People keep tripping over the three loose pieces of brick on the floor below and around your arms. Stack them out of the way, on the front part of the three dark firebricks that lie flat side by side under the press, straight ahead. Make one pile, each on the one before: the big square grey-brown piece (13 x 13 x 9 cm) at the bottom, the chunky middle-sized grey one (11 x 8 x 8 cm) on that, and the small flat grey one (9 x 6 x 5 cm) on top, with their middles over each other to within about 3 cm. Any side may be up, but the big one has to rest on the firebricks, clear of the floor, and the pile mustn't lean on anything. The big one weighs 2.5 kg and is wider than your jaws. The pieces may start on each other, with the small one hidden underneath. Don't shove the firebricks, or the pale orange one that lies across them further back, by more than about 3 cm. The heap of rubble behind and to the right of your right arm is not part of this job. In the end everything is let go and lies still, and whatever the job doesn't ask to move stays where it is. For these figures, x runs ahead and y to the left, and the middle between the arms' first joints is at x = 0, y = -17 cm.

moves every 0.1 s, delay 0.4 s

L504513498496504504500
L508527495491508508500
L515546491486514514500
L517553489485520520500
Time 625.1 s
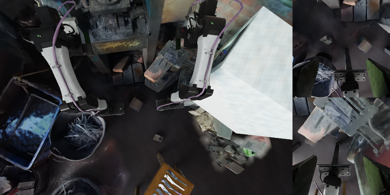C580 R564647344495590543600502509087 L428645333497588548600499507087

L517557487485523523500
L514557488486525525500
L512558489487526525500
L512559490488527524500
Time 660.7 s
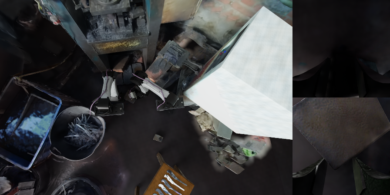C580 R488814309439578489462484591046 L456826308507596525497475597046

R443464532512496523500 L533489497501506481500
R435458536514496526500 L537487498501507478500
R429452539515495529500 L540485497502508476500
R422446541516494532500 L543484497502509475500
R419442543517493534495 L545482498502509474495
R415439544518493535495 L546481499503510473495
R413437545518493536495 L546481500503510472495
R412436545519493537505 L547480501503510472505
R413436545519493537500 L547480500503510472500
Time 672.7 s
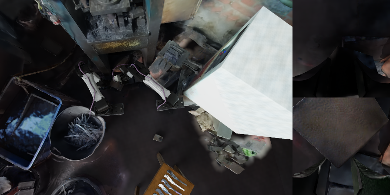C580 R453797344438577486464488593039 L420810339507598518486483598044

R398402527517475549500 L584487503499513466490
R397400524517475549500 L584486501499513467490
R397399523517475549500 L583486500500513467490
R396396521518475549500 L583484498500513466490
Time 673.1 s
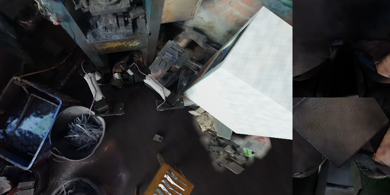C580 R453800351438577486464488593039 L421813346507598519486482597044

R396394522518476549500 L584483498500514466490
R395392522519477548500 L582482498501514466490
R396394522520477547500 L582483498501514466490
R399400521520479545500 L580486497502514467490
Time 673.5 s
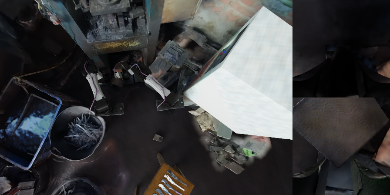C580 R454804353437576485464488592039 L421817348505598518486483598044

R403407521520480544500 L578489496502513469490
R412421519518482540500 L573494494501513471490
R422435517516484535500 L569498491500512474490
R436452513513487529500 L562503488499511478490
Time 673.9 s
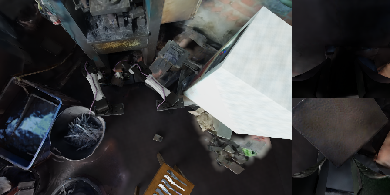C580 R454805353436575482463490593039 L421817348506599516486485598044

R449468509511489523500 L555508486499510481490
R447465510511489523500 L555507487499510481490
R447465510512489523500 L556507487499510481490
R447465510512489523500 L556507487499510481490
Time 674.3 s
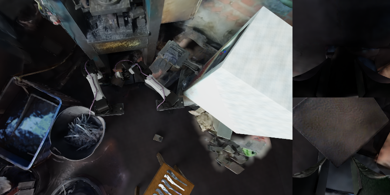C580 R454805353435574481463492593039 L421817348506599515486486598044

R447465510513489523500 L556507487499510481490
R447465510513489523500 L556507487499510481490
R447465510513489523500 L556507487500510481490
R447465510513489523500 L556507487500510481490
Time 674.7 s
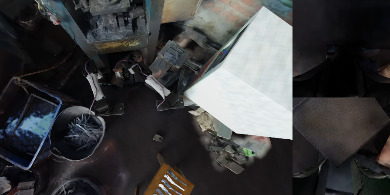C580 R455805353435574480463493593039 L421817348506599514486487598044

R447464510513489523500 L556507487500510481490
R456471509511491519490 L545506489500508485490
R465477509508493515490 L534505492500506488490
R474482508506495511507 L524504493500504491507
R482487506504497508500 L515503495500503494500
R490491505503498505514 L506501496500501497514
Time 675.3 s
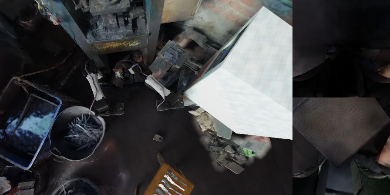C580 R455805353435574480463493593039 L421817348506599514486487598044

R498495504501500501500 L498500497500500499500
R502494505501500502540 L493498497500500499540
R507493506501500502535 L490497497500500500530
R508494504500499501524 L491497498500500500519
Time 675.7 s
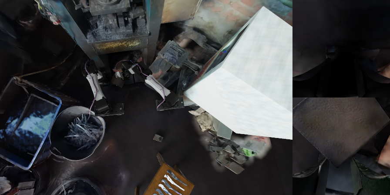C580 R455805353435574480463493593041 L421817348506599514486487598045

R510495500 L493497498
R506492501 L497497500
R506492501 L498497500
R506492501 L498497500
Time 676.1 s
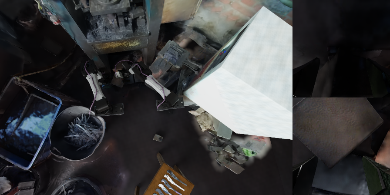C580 R454805354434573482463490592085 L421818347507599514485488598086

R506492501 L498497500
R505492502 L498497501
R504493504 L498497501
R503496502 L499497501
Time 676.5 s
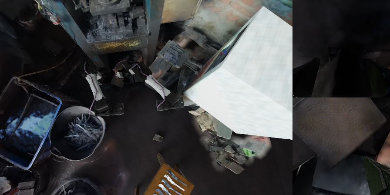C580 R454806353434573482463490592087 L420818347507599514484488598086

R504500498 L499497502
R503503495498500498500 L499497503
R503504494498500498500 L499497504
R502503496 L498497505
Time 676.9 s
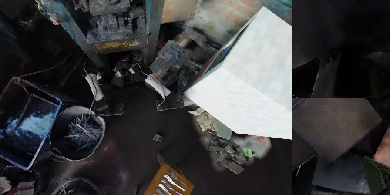C580 R454803355433572482462488592087 L420818346507599513486488598086

R501502497 L498497505
R501502498 L498497505
R500502498 L498497505
R500502498 L498498505
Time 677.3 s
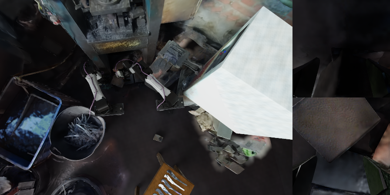C580 R455803355433572481462489592087 L420818345507599512486489598086

L499498504
L499499503
L499499503
L500499502
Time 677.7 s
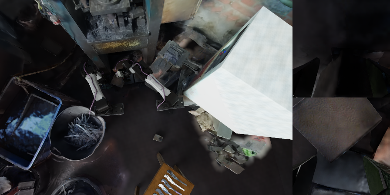C580 R455803355434572481462490592087 L420818346507599512486489598086

R501502500 L500500502
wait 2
R501502499
R505487500 L497491501
R510474501 L494482500
R509455488500499500500 L491469497
R501436485504498502500 L490461494
R497437470506489501500 L487459490500501499500
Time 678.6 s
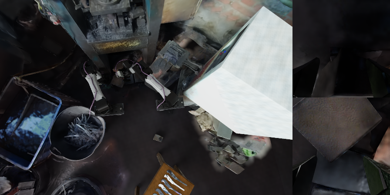C580 R456803354434573480462491592087 L420817346507599513486488598086

R495449459508480498500 L485461487
R500471442509471496500 L478471473498507498500
R513488429508467494500 L473480459496512498500
R529500424506466492500 L473490446493519497500
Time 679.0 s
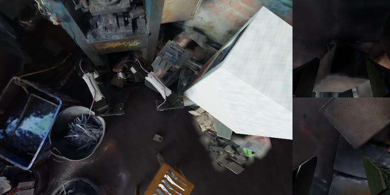C580 R464793344440575474461500592087 L416807347506599515484486598086

R534503428506466493500 L478495439491524496500
R534501432507465496500 L483497438491529495500
R531499434508464498500 L485496440491532495500
R530499435508464500500 L481495442492533496500
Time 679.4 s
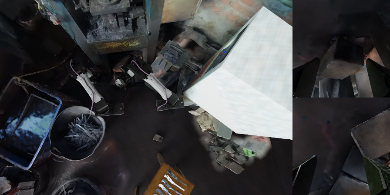C580 R464783325449578464438496578087 L405796342506599516486485598086

R529501437507464502500 L477495444493534497500
R528503439507464503500 L476496441493535497500
R527504441506464504500 L476497438492536496500
R526504441505463505500 L478505440492534496500
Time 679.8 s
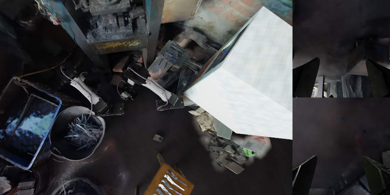C580 R478784299471582451415501552087 L398795325514599507507492599086

R526504440504463506500 L480513444492532497500
R528505439503463505500 L493524453492526496500
R529507438502463504500 L510536457491521493500
R533510438501463502500 L526542464491514491500
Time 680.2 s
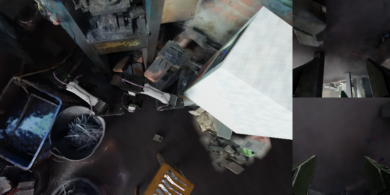C580 R491785276493583445401503517087 L388793310517599501533494594086

R537513438500463500500 L532542471491509492500
R543518439500463498500 L527530478492505494500
R548522440500463495500 L519521483494504496500
R547524440499463495500 L514515487495504497500
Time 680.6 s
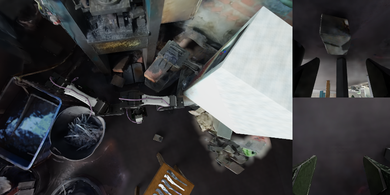C580 R500786254513584447403499476087 L379797302513599497552495585086

R549524442499464494500 L513514487495503498500
R556527447500466492500 L515514486495503497500
R560530453502468491500 L516514486494503497500
R560539465503474491500 L515512487495503497500
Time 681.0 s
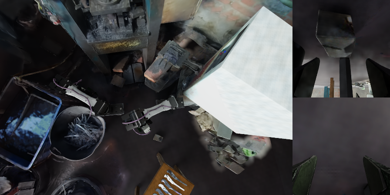C580 R510790231532584456422497437087 L383802299517598494555495584086

R558545476504480492500 L511508491496502498500
R549547495505490492500 L504503495
R541544509507497493500
R527530515506502493500
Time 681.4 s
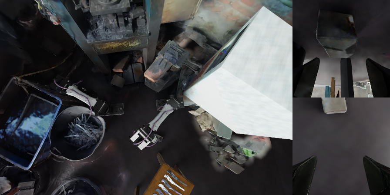C580 R522797207546583468452493413087 L384804297518598492556497583086

R515518511504503495500
R508509506502502497500
R506507504501502498500
R506507506502502497500
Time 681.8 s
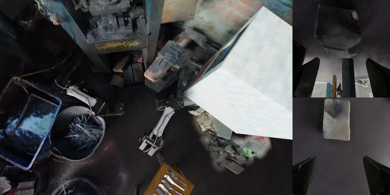C580 R535810200553582477466496406087 L386806295519598489557498582086

R507507507502502497500
R507507507502501497500
R507505508
R504503505
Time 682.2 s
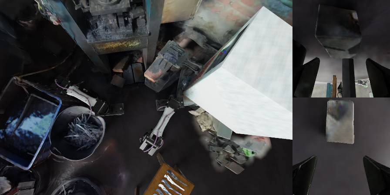C580 R536811201553582477465497406087 L386806295519598489557498582086

hold
hold
hold
hold
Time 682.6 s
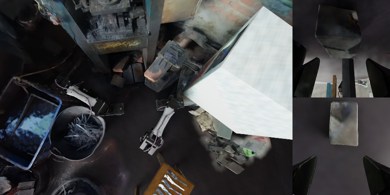C580 R538813203555581478464499407087 L386806295519598489557498582086

hold
R505504497 L505504498499498499500
R510508493501501499500 L509510494498497497500
R515513490501502499500 L512518492497496496500
R520516487501503499500 L515523490495495496500
R520520486 L514525490496495497500
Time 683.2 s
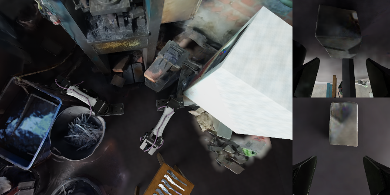C580 R538813202555581477463499407087 L386806295519598489557498582086

R517520486 L512523492497496498500
R509514488 L507516494498496499500
R507512489 L504514496498497500500
R505511488497501501500 L502512497499497500500
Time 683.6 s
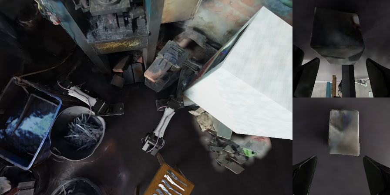C580 R543817200556580479462502407087 L388812294521597488556498583086

R506511488497500501500 L502512497499497501500
R507510491 L505511495498497500500
R505506493 L504508496498497500500
R503505492 L501508497499497501500
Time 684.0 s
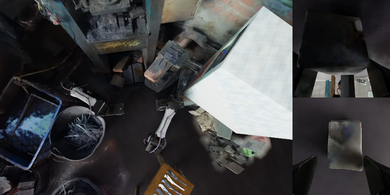C580 R547823199556580479461503408087 L391818292523596487555498583086

R503505492 L501507497499497501500
R504507491497500501500 L501508497499497501500
R505508492 L502509497499497501500
R503505493497500501460 L501507497499497501460
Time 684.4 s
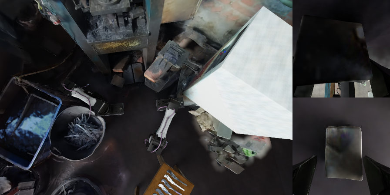C580 R549826198556580479461503408087 L392821292524596486555498583086

R501502493497500501460 L500504498499497501460
R500500494498500501460 L499502499500497501460
R501500497499500500460 L501502500500497500460
R501500497499500500460 L501502501501497500460
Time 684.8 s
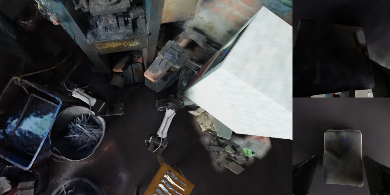C580 R550828197556580478461503408080 L392824291524596486555499583080

R501500497499500500460 L501502501501497500460
R501500497 L501502501501497500490
R501500497
R501500497 L501502501
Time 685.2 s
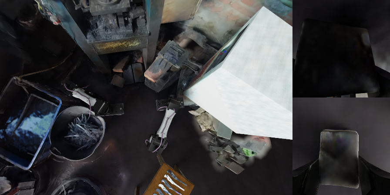C580 R550828196556580477461502408062 L392824291523596485555500583071

R501500497 L501502501
R501500497
R501500497
R501500497
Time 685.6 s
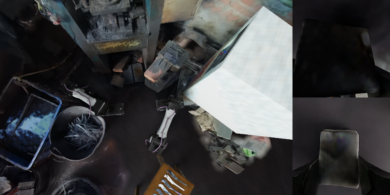C580 R550828196556580477460502408062 L392824291523596485555500583071

R501500497
R500485498 L501491500
R499471499 L502481499500499499490
R487453508499504500490 L504468499499499498490
R473436513501509499490 L504456500498498497490
R452433509499519499490 L508442505497496495490
R436438508498529501490 L505431513497495495490
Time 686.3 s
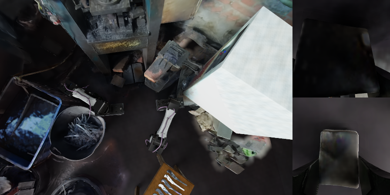C580 R550828197555580477460502408062 L392824291523596485555500584071

R434449513499534502490 L500429527499492497490
R441456524502536501490 L500431538500489499490
R450463536506536499490 L508435544500486498490
R454467542507537498490 L517438543499483496490
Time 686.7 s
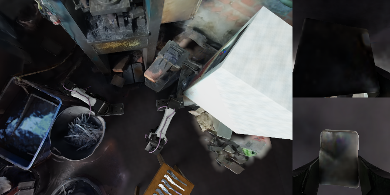C580 R548815211556580479450513415062 L399819288525595485550500586071

R453468543507537499490 L528440539498481493490
R450468541507538501490 L531443538497480493490
R448468541507538502490 L530441539497479493490
R448468544507538503490 L526441543498479495460
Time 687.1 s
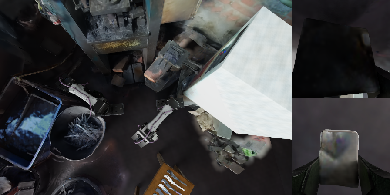C580 R531804221544581462421516441062 L400807297525596488541501591071

R450469548507538503490 L526440546499479495460
R453470551508538503490 L527442547499479495460
R455471553508538502490 L527444549500478495460
R456470555508538502490 L527446550501478495490
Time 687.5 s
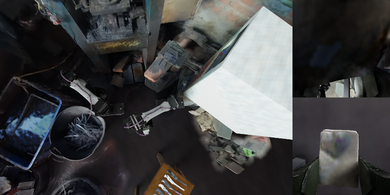C580 R519798236528584454404521479062 L411799306529595491524502597068

R455470557508539503490 L527448553501477496490
R456469559508540503490 L527451555502477497490
R458468560508540502490 L528456559503476498490
R458468562508540502490 L528459562505476498490
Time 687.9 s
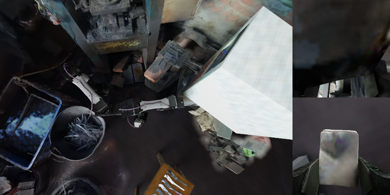C580 R505793252508588453404519520062 L420790317533594494505505600068

R457466564508540503490 L527462566506476499490
R457465565508541502490 L526462568507475499490
R453464567509541503490 L526468568508475499490
R451462569509542504490 L526472568509476499490
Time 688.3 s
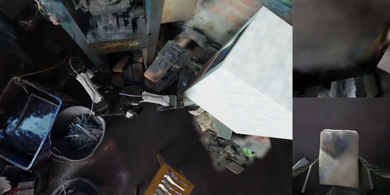C580 R493787269488591459420515558062 L430785327534594496485510598068

R452461570509541505490 L518480564512482499490
R454461570509541505490 L512486562515488500490
R460463563508536505490 L505494555517494500490
R464464555508531505490 L500501550518498500490
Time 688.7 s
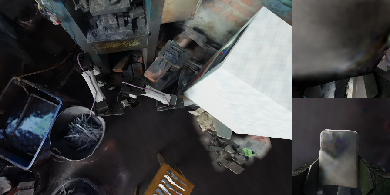C580 R483782285474593472449511585062 L440784337533595499462514592068

R473467541507521505490 L499501547519501500490
R479469531507513505490 L496500546519503502490
R482471525507508505490 L493498548521504505490
R481471525507505506490 L490497549521505506490
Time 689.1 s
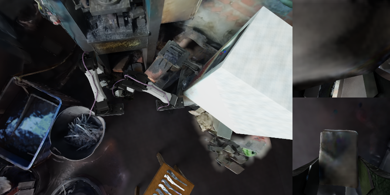C580 R473778300466593488482507598062 L445784341533594499449519584068

R479470525507504507490 L486499547521505509460
R500500500500500500490 L500500500500500500462
R500500500 L500500500500500500500
R501502498 L499500499500500500504
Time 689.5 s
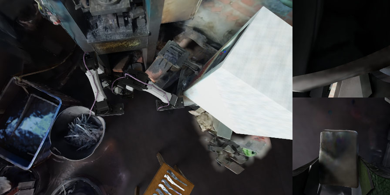C580 R473778303467594491494507600062 L449784341542591498448526581047

R501502499 L499500500
R501502498 L499499499
R501502498 L499498500
R501502498 L498498500502502502500
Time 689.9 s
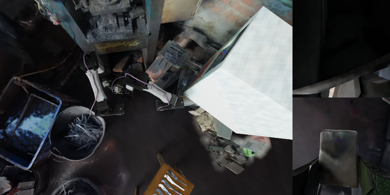C580 R473777304467594492495507600062 L449783342543590498447527581035

R501502499 L498498500502502502500
R505513502501504502490 L498498500502502502500
R509524506501507504490 L498498500502502502500
R512536509502512507490 L498498500502502502500
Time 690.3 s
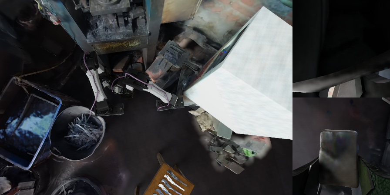C580 R473777304467594492495507600062 L450783342543590498447527580039

R515541514504515509490 L498498500502502502500
R510535516505515510490 L498498500502502502500
R503532520507516513490 L498498500
R497530524508516515490 L498498500
R494528526509516516490 L498498501502502502500
